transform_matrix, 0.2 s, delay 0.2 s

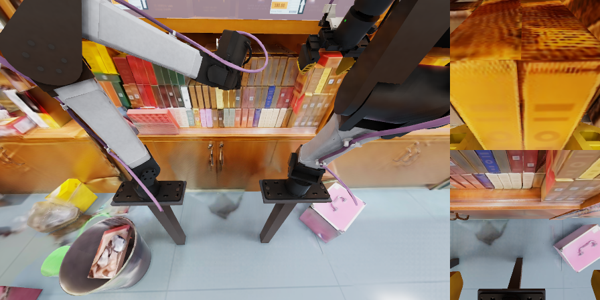R 192 -277 813, 46 -1 -89, 0 -100 1, 93. L 336 -11 746, 96 0 -28, -1 -100 -2, 49. Camera -252 5 928, 73 -3 -69, -2 -100 1
right matrix: 0.888 0.002 0.459 0.192 0.006 -1.000 -0.008 -0.277 0.459 0.010 -0.888 0.813; gripper: 0.093
left matrix: 0.280 -0.009 0.960 0.336 -0.020 -1.000 -0.004 -0.011 0.960 -0.018 -0.280 0.746; gripper: 0.049

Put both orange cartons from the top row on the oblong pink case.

left matrix: 0.278 -0.006 0.960 0.336 -0.020 -1.000 0.000 -0.010 0.960 -0.019 -0.278 0.745; gripper: 0.066
